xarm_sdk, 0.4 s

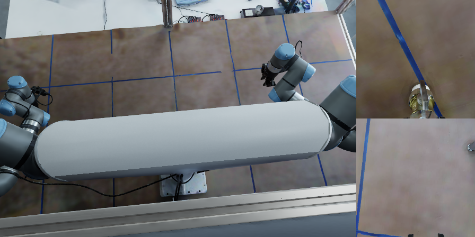R 416 -500 194, 0 0 -100, -99 -12 0, 34. L 370 809 83, -28 13 -95, -42 -91 0, 41. Camera -161 26 1499, 30 -2 -95, -10 -99 -1
right.set_servo_cartesian([415.6, -500.5, 193.5, 180.0, -0.1, -83.2])
right.set_gripper_position(328)
left.set_servo_cartesian([370.1, 808.5, 83.2, -179.8, 17.9, -25.1])
left.set_gripper_position(395)

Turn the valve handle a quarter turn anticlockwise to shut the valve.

right.set_servo_cartesian([415.5, -500.6, 193.5, 179.9, -0.1, -83.2])
right.set_gripper_position(326)
left.set_servo_cartesian([381.0, 702.3, 120.3, -184.2, 11.2, -34.9])
left.set_gripper_position(14)
